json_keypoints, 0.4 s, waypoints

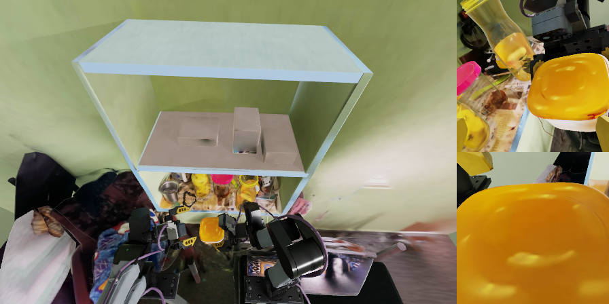R 177 -4 74, -2 95 -30, 100 2 -1, 81. L 177 88 156, 42 -87 -27, -87 -30 -40, 92. Camera -105 -44 886, 67 0 -74, 3 -100 3
{"right": {"points": [179.4, -118.5, 110.1, 126.5, -5.0, 74.9, 227.0, -3.0, 73.8]}, "left": {"points": [126.3, 192.0, 188.0, 128.9, 71.4, 133.5, 225.6, 105.0, 178.4]}}

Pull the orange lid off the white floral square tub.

{"right": {"points": [179.4, -118.5, 110.0, 138.5, -4.8, 74.8, 214.7, -3.3, 73.5]}, "left": {"points": [163.6, 155.8, 169.8, 118.4, 40.7, 121.7, 230.9, 50.8, 124.7]}}
